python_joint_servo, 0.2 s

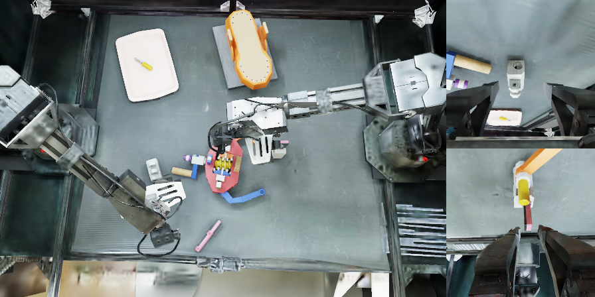R joints 3 24 -8 -1 101 0, -21 -116 113, 5 -49 -87, 100 7 1, 20. L joints -37 15 17 16 82 26, -123 198 64, 46 18 -87, -34 94 1, 58. Camera -284 22 937, 28 0 -96, 2 -100 1
right.servo_j([0.055, 0.427, -0.139, -0.010, 1.771, 0.001])
right.gripper.move(0.020)
left.servo_j([-0.644, 0.266, 0.302, 0.271, 1.430, 0.461])
left.gripper.move(0.058)

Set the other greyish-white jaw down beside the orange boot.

right.servo_j([0.054, 0.433, -0.153, -0.009, 1.776, 0.000])
right.gripper.move(0.021)
left.servo_j([-0.652, 0.282, 0.297, 0.288, 1.428, 0.461])
